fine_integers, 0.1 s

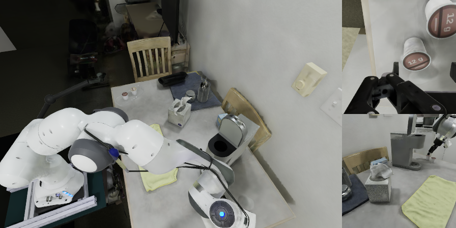R 678 -414 74, 41 2 -91, -1 100 2, 76. Camera 361 -472 954, 23 61 -76, 93 -36 0
67805,-41365,7419,-50,27142,243,7560

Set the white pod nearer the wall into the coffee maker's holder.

69074,-42021,4826,-46,27080,53,7598
